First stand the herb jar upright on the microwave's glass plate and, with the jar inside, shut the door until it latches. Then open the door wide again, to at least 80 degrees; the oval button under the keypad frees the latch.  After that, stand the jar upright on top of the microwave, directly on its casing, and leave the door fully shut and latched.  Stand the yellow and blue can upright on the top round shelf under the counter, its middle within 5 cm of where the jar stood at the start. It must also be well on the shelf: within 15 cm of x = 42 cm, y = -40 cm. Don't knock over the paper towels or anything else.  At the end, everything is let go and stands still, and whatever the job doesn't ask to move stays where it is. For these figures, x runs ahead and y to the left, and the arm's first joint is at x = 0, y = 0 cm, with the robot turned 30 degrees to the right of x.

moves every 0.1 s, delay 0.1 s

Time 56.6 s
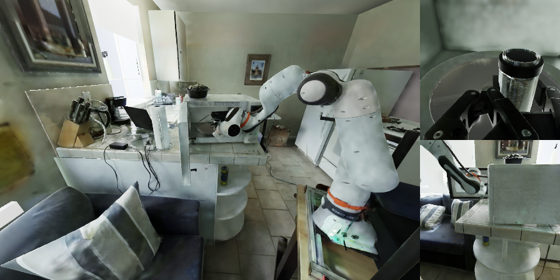C524 R508585513476519595597500524044e600508391

R518473437
R528479417
R536483406
R542479403500503498490
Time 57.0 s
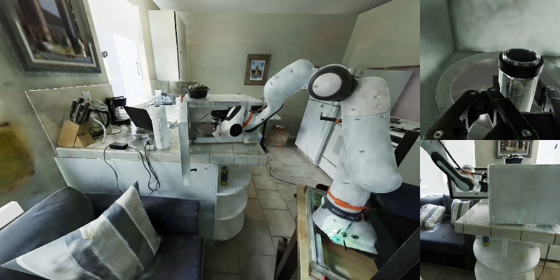C524 R507581500474519595596501527044e605503385

R546473405500503498490
R548451426501506497490
R549431446501509497490
R547415469501510497490
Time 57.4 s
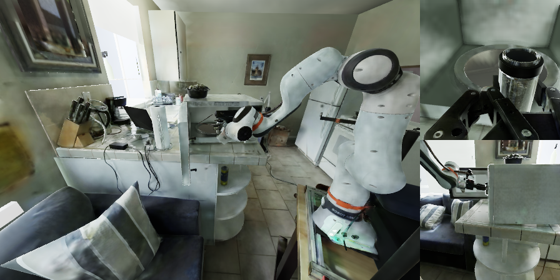C524 R513574476475520595597503525044e618495374

R543408484501510497490
R540408492501510497490
R537411495500510496490
R532413498500509496490
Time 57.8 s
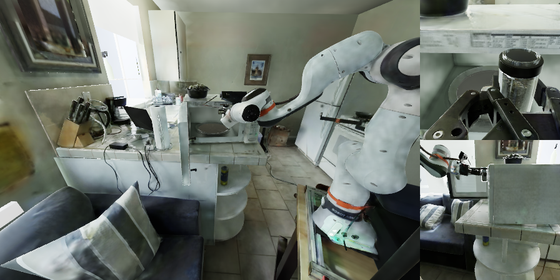C524 R522548473482519597598503518044e634491367

R529413500499509496490
R521427520499508496490
R514442539499508496490
R505469562499506495490
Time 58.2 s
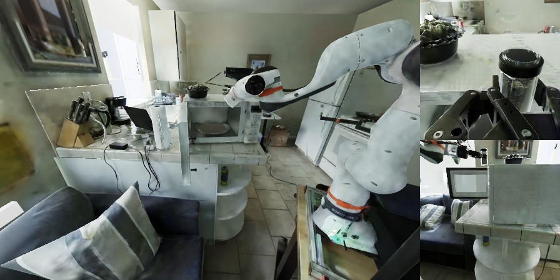C524 R527522476488518598599504511044e642490364

R496492578498504495490
R488509579497502495490
R485516574497502496490
R485517557498501496490
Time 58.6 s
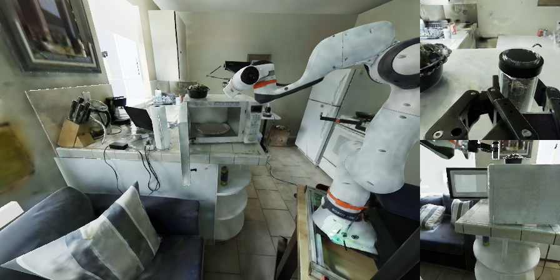C524 R529517495492518598600503507044e634491369

R487516543499500497490
R491516526
R495515515
R497515507
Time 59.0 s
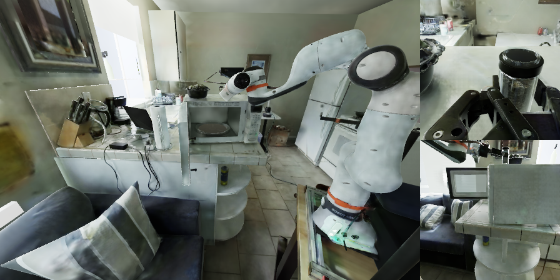C524 R526524508493520598600500507044e625493376

R499515503
R500510501
R501509500
R502509500
